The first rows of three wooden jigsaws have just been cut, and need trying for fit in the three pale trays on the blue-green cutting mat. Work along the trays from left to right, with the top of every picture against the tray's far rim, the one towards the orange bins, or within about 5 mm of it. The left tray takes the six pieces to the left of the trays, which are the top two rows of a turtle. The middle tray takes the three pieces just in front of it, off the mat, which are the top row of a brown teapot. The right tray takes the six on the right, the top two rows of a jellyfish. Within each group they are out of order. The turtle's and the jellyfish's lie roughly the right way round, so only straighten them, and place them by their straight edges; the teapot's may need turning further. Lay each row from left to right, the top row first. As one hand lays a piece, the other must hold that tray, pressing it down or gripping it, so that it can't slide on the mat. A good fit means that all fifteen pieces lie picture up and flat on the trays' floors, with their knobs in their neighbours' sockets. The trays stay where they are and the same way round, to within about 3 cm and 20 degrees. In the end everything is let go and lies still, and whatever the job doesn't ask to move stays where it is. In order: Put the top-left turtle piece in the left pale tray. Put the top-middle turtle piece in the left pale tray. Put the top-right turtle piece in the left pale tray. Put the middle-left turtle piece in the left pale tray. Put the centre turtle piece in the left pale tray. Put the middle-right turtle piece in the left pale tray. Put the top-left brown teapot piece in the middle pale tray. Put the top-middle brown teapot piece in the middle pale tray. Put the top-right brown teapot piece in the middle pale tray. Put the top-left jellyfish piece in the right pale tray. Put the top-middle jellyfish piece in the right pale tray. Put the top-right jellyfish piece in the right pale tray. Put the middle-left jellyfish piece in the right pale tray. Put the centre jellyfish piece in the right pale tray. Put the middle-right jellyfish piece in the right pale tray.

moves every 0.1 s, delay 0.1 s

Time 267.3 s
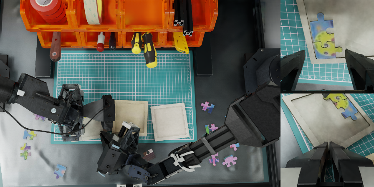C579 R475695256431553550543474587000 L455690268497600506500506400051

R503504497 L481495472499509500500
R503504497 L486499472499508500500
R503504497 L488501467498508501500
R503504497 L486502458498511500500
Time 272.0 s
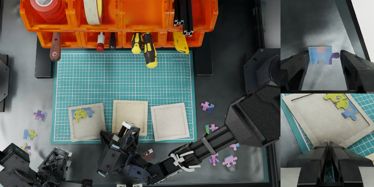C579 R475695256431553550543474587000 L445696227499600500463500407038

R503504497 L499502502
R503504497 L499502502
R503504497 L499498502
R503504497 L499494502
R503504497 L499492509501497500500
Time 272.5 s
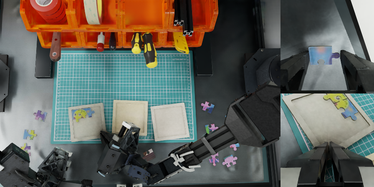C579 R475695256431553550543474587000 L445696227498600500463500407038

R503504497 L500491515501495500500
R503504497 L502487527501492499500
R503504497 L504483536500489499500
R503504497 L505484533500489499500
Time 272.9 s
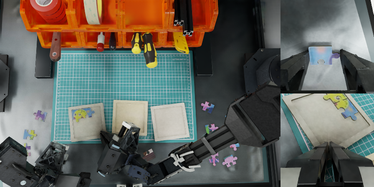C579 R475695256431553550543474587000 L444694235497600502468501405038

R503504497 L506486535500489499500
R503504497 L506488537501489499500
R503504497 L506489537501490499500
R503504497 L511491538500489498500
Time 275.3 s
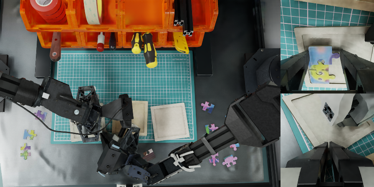C579 R475695256431553550543474587000 L468693270496600506511506401038

R503504497 L508497503
R503504497 L508497503
R503504497 L508496503
R503504497 L506497503
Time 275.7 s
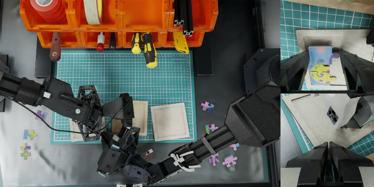C579 R475695256431553550543474587000 L470693271497600506512506401038

R503504497 L503498501
R503504497
R503504497
R503504497
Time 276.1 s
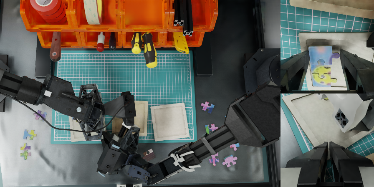C579 R475695256431553550543474587000 L471692271498600505512506401038

R503504497
R503504497
R503504497
R503504497
R503504497
R503504497
R503504497 L502502501
R503504497 L503505503
R503504497 L502505503
R503504497 L502502503
R503504497 L502501502
R503504497
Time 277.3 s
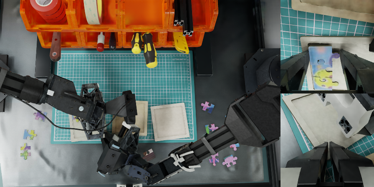C579 R475695256431553550543474587000 L471694272497600506512506401038

R503504497 L501502501
R503504497 L500502500
R503504497
R503504497
R503504497
R503504497
R503504497
R503504497
R503504497
R503504497
R503504497
R503504497
R503504497
R503504497
R503504497
R503504497 L499500501
R503504497 L499498501
R503504497 L499499501
R503504497
R503504497 L499500500
R503504497 L499501500
R503504497
R503504497
R503504497
R503504497
R503504497
R503504497
R503504497
R503504497
R503504497
R503504497
R503504497
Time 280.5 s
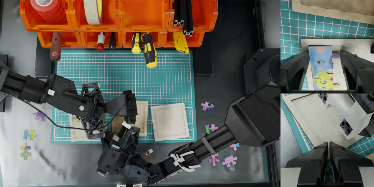C579 R475695256431553550543474587000 L471694272498600505512506401038

R503504497
R503504497
R503504497 L500497499
R503504497 L500494500
R503504497 L499494497
R503504497 L499494494
R503504497 L500494493
R503504497 L500495493
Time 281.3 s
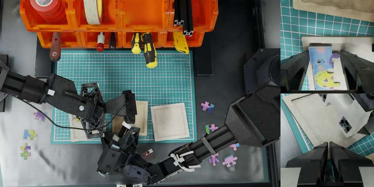C579 R475695256431553550543474587000 L471694272496600506512506401038

R503504497 L501496495
R503504497 L501497498
R503504497 L502497499
R503504497 L503497500
R503504497 L503498500
R503504497 L503498500
R503504497 L503498501
R503504497 L503498501
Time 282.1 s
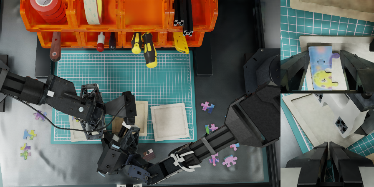C579 R475695256431553550543474587000 L471694271497600506512506401038

R503504497 L503499501
R503505497 L503499501
R503504497 L503500500
R503504497 L502499501
R503504497
R503504497
R503504497
R503504497
R503504497
R503505497
R503504497
R503504497
R503504497
R503504497
R503504497
R503504497 L501500499500499500510
R503504497 L501500499500500500510
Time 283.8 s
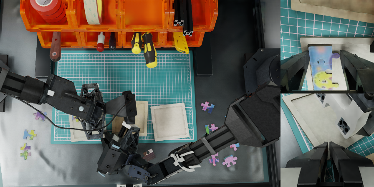C579 R475695256431553550543474587000 L471694272497600506512506401040

R503504497 L501500499500500500506
R503504497
R503504497
R503504497
R503504497
R503504497
R503504497
R503504497
R503504497
R503504497
R503504497
R503504497
R503504497
R503504497
R503504497
R503504497
R503504497
R503504497 L500496500
R503504497 L501491500
R503504497 L493485497500502500492
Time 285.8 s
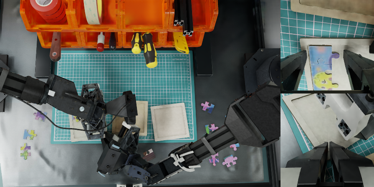C579 R475695256431553550543474587000 L471694272497600506512506401046

R503504497 L485481494499505499492
R503504497 L472483490498506499495
R503505497 L462489487498507500500
R503504497 L460494486498506500500
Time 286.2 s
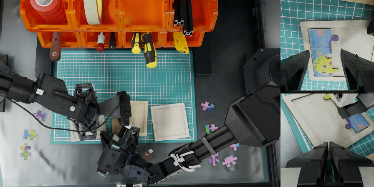C579 R475695256431553550543474587000 L464689270497600505509505400039

R503504497 L459498486499506500500
R503505497 L458499487499506500500
R503504497 L459500487499505500500
R503505497 L458502488498505500500
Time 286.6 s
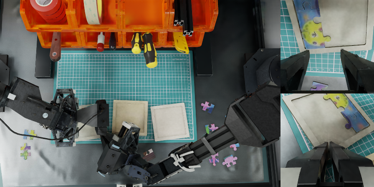C579 R475695256431553550543474587000 L451688265497600504502504400039

R503504497 L458504488498505500500
R503504497 L459505488499505500500
R503504497 L458506488499505500500
R503504497 L458507489499505500500
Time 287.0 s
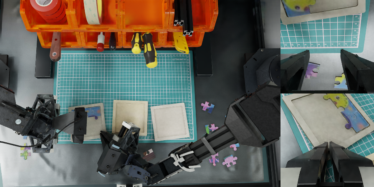C579 R475695256431553550543474587000 L438689261498600502497502400039

R503504497 L461507490499505501500
R503504497 L472506494500504501500
R503504497 L477507495500503501500
R503504497 L478508497
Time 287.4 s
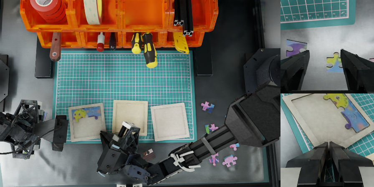C579 R475695256431553550543474587000 L428691258499600501493501400039

R503504497 L478508497500503501500
R503505497 L481508497500503501500
R503504497 L484507498
R503504497 L486506499
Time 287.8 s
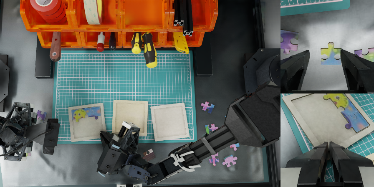C579 R475695256431553550543474587000 L423692256499600501491500400039

R503504497 L487506500500502501500
R503504497 L487506500
R503504497 L487506499
R503504497 L488505500
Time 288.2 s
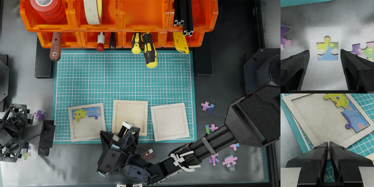C579 R475695256431553550543474587000 L420693255499600500490500401039

R503504497 L491504501
R503504497 L494504502
R503504497 L495504502
R503504497 L495504503
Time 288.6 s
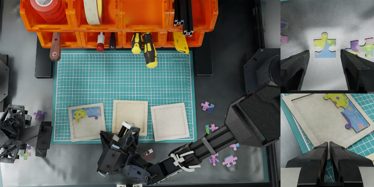C579 R475695256431553550543474587000 L419693255499600500489500401039

R503504497 L494504503
R503504497 L496503502
R503504497 L498502501
R503504497 L498501501
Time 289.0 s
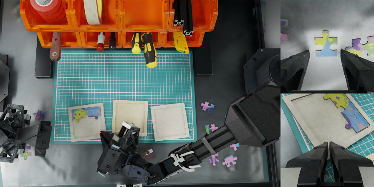C579 R475695256431553550543474587000 L418694256499600500489500401039

R503504497 L499501501
R503504497
R503504497
R503504497
R503504497
R503504497 L500502499
R503504497 L500504498500499500500
R503505497 L500505499
R503504497 L500505500
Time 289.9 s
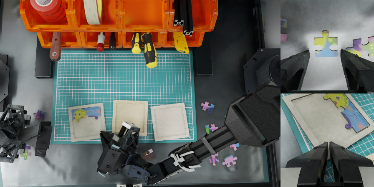C579 R475695256431553550543474587000 L418695255498600501490500401039

R503504497 L500504500
R503504497 L500503501
R503504497 L499503501
R503504497 L500502501
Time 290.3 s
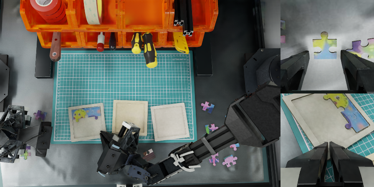C579 R475695256431553550543474587000 L418696255498600500490500401039

R503504497 L499503501
R503504497 L499503501
R503504497 L499503502500499500486
R503505497 L499503502500499500486
R503505497 L499502502501499500491
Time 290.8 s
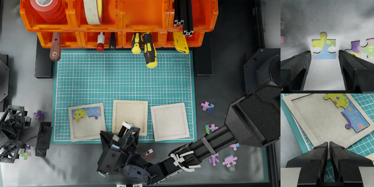C579 R475695256431553550543474587000 L418696255499600500490500401028

R503504497 L500501502
R503504497 L499502502
R503504497 L499502502
R503504497 L499498502500500501507
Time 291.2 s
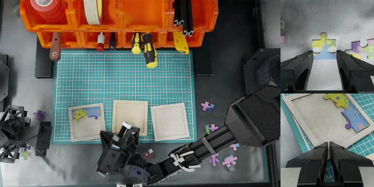C579 R475695256431553550543474587000 L418696255499600500490500400028

R503504497 L499495502
R503505497 L503489503501499501500
R503505497 L509484503501497500500
R503504497 L526481502501495499500
R503504497 L539482502502492499500
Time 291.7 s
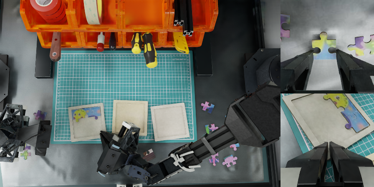C579 R475695256431553550543474587000 L419693256497600502492502400028

R503504497 L538485503502493499500
R503504497 L539489504502493499500
R503504497 L542492505503493499500
R503504497 L543493505502493499500
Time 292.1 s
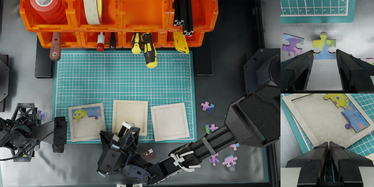C579 R475695256431553550543474587000 L432690257496600506501506400028

R503504497 L543495505502493498500
R503505497 L540497505502494498500
R503504497 L536497505502495498500
R503504497 L531497505501495498500
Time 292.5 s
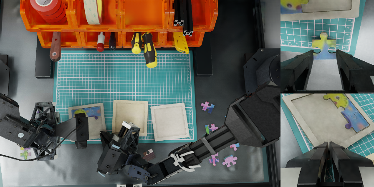C579 R475695256431553550543474587000 L444690259495600509508509401028

R503504497 L522496503500497498500
R503504497 L518497504500497498500
R503505497 L517498504500497498500
R503504497 L517498504500497498500
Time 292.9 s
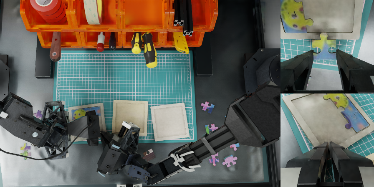C579 R475695256431553550543474587000 L448692260495599510511510401028

R503505497 L516498504500498498500
R503505497 L515497503500498498500
R503504497 L514497504
R503505497 L513497503500498498500
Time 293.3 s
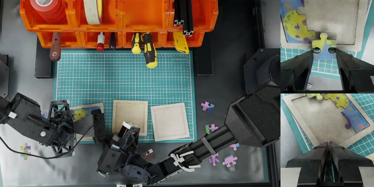C579 R475695256431553550543474587000 L451693261495599511512511401028

R503505497 L512496504
R503505497 L510495503
R503505497 L509495503
R503505497 L508495502
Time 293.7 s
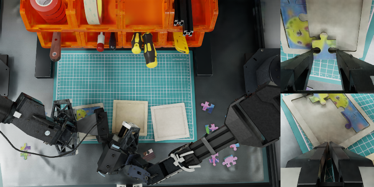C579 R475695256431553550543474587000 L452694262494599511513512402028

R503504497 L508495501
R503505497 L508494501
R503504497 L508494501
R503505497 L508494501
R503505497 L506495501
R503505497 L504496500
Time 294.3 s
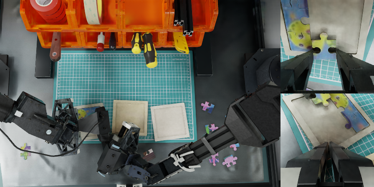C579 R475695256431553550543474587000 L454693262495599511514511402028

R503504497 L502497500
R503505497 L501497500
R503504497 L501498500
R503504497
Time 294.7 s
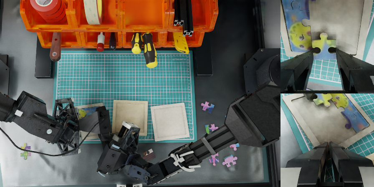C579 R475695256431553550543474587000 L454693262496599510514511402028

R503504497
R503505497
R503505497
R503505497
R503504497
R503504497 L501501500
R503504497 L503503502
R503505497 L502503502
R503504497 L501504502
R503504497 L500504501
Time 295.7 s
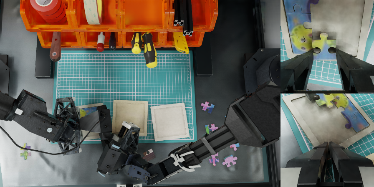C579 R475695256431553550543474587000 L455692263497599510514510402028

R503505497 L500505501
R503505497 L499505501
R503504497 L499505500
R503505497 L499505501
R503505497 L498505501
R503504497 L499505501
R503504497 L498505501
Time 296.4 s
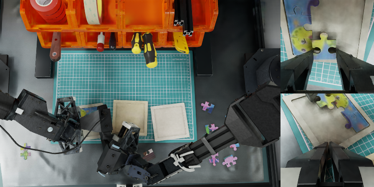C579 R475695256431553550543474587000 L456693263497599510514510402028

R503504497 L498504500
R503504497 L499502500
R503505497
R503505497
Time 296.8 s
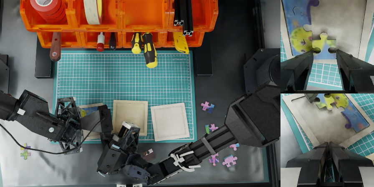C579 R475695256431553550543474587000 L455694263496599510514511402028

R503505497
R503505497
R503505497
R503504497
R503504497
R503505497 L500499500
R503505497 L499497500
R503505497 L499498500
R503504497
R503505497 L500499499
R503505497 L500501500
R503505497
R503505497
R503504497
R503505497
R503504497
R503505497
R503504497
R503504497
R503504497
R503505497
R503505497
R503505497
R503504497
R503505497 L500499500500500500514
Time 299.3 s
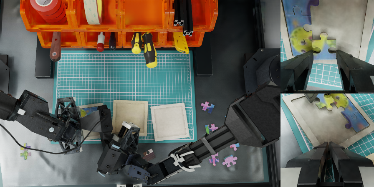C579 R475695256431553550543474587000 L455694263496599510514511402028

R503505497 L500499500500500500509
R503504497 L500499500500500500505
R503505497
R503504497
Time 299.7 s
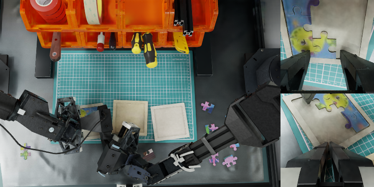C579 R475695256431553550543474587000 L455694263496599510514511402037

R503505497
R503505497
R503505497
R503504497
R503504497
R503505497
R503504497
R503504497
R503505497
R503505497
R503505497
R503505497
R503504497
R503504497
R503505497 L501495500
R503505497 L501491499
R503505497 L494486495499501499504
R503504497 L487484490497502499500
R503505497 L475489484497503499500
